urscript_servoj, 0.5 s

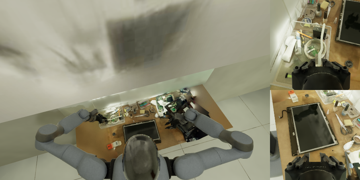R joints 36 16 -101 104 40 -10 -48, 369 -250 141, 4 53 -85, 100 -9 -1, 29. L joints -39 -25 117 -90 -62 6 32, 472 291 94, 23 -49 -84, -91 -42 0, 19. Camera -92 13 1389, 57 0 -82, -3 -100 -2
servoj([0.6363, 0.2879, -1.7665, 1.8237, 0.6907, -0.1711, -0.8355]) # right
rq_move(182) # right
servoj([-0.6775, -0.4378, 2.0458, -1.5642, -1.0888, 0.1097, 0.5642]) # left
rq_move(207) # left

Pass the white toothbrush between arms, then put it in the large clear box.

servoj([0.6363, 0.2879, -1.7646, 1.8237, 0.6907, -0.1711, -0.8355]) # right
rq_move(180) # right
servoj([-0.5397, -0.4463, 1.9788, -1.4455, -1.0887, 0.0340, 0.5829]) # left
rq_move(255) # left
